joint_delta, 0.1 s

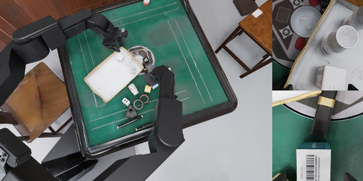R joints -71 15 95 -40 -67 40 47, 581 -88 62, 9 26 -96, 94 -33 0, 51. L joints 69 -22 -74 37 64 -55 -49, 600 142 131, 11 -48 -87, -93 -35 7, 50. Camera 292 -211 926, 20 16 -97, 60 -80 -1

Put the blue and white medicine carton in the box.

R515475508546514509479501 L500500500500500500500501
